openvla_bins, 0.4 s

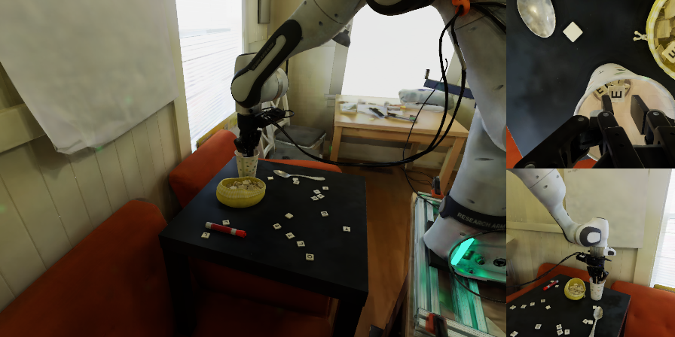R -16 -41 989, 0 88 47, -57 39 -73, 25. Camera 520, 1 -88 -47

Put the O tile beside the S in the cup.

128 111 119 129 128 127 93
